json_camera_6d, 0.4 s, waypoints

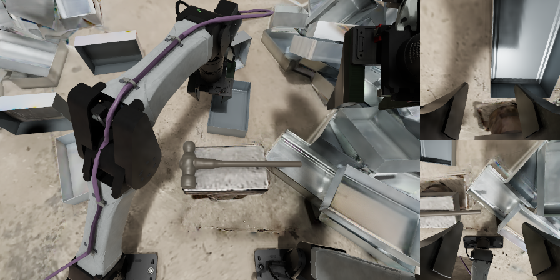R 256 -66 324, -2 -2 100, 100 1 2, 87. L 1 -129 569, 3 11 99, 99 14 -5, 68. Camera 559, 2 -44 -90
{"right": {"position": [0.256, -0.066, 0.324], "rotation": [0.007, -1.000, -0.017, 1.000, 0.006, 0.020], "gripper": 0.087}, "left": {"position": [0.001, -0.129, 0.569], "rotation": [0.145, -0.984, 0.102, 0.989, 0.141, -0.046], "gripper": 0.068}}

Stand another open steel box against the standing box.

{"right": {"position": [0.256, -0.066, 0.324], "rotation": [0.007, -1.000, -0.017, 1.000, 0.007, 0.020], "gripper": 0.087}, "left": {"position": [0.005, -0.118, 0.655], "rotation": [0.144, -0.985, 0.095, 0.989, 0.141, -0.044], "gripper": 0.068}}
